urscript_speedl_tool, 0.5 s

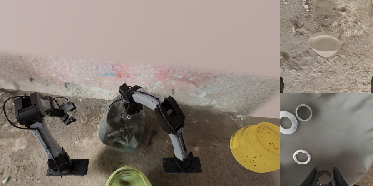R -14 942 458, 0 100 4, 95 -1 31, 17. L -454 1068 493, 40 87 29, 61 -1 -79, 97. Camera 1232, 2 84 54, 100 -3 0

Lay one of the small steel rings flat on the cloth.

speedl(in_tool([-0.003, 0.032, 0.002, 0.01, 0.71, -0.01]), a=5) # right
rq_move(220) # right
speedl(in_tool([0.000, 0.000, 0.000, 0.00, 0.00, 0.00]), a=5) # left
rq_move(0) # left
